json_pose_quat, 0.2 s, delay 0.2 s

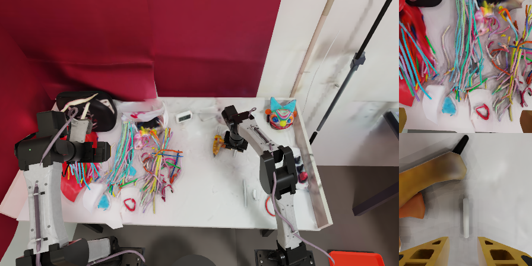R 447 -153 48, 12 -4 -99, -29 -96 1, 22. L 276 355 309, 49 -1 -87, 1 -100 2, 94. Camera -107 -26 981, 56 3 -83, 2 -100 -2
{"right": {"position": [0.447, -0.153, 0.048], "rotation": [0.012, 0.987, -0.145, 0.063], "gripper": 0.022}, "left": {"position": [0.276, 0.355, 0.309], "rotation": [0.008, 0.967, 0.009, 0.254], "gripper": 0.094}}

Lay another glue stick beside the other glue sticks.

{"right": {"position": [0.450, -0.156, 0.029], "rotation": [0.013, 0.988, -0.141, 0.063]}, "left": {"position": [0.276, 0.354, 0.310]}}
